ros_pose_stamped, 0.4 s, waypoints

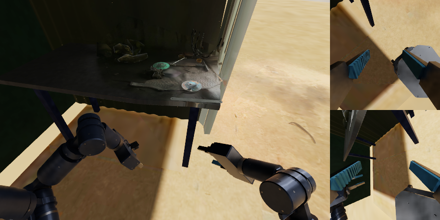R 541 -66 3, 51 59 -62, -4 -71 -71, 91. L 484 227 -55, 24 -29 -93, -65 -75 7, 61. Base. Head 14 41. Camera 146 21 563, 74 18 -65, 24 -97 0
right_pose: {position: {x: 0.5412, y: -0.0661, z: 0.0033}, orientation: {x: -0.893, y: 0.121, z: -0.238, w: 0.363}}
right_gripper: {position: 0.0914}
left_pose: {position: {x: 0.4844, y: 0.2267, z: -0.0554}, orientation: {x: 0.922, y: -0.336, z: 0.165, w: 0.098}}
left_gripper: {position: 0.0607}
base: {forward: 0.0000, left: 0.0000, turn_left: 0.000}
head: {pan: 0.248, tilt: 0.719}

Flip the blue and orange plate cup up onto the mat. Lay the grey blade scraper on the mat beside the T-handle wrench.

right_pose: {position: {x: 0.5170, y: 0.0316, z: 0.0443}, orientation: {x: -0.860, y: 0.142, z: -0.188, w: 0.453}}
left_pose: {position: {x: 0.4359, y: 0.2228, z: 0.0025}, orientation: {x: 0.899, y: -0.427, z: 0.074, w: 0.056}}
left_gripper: {position: 0.0515}
head: {pan: 0.248, tilt: 0.716}
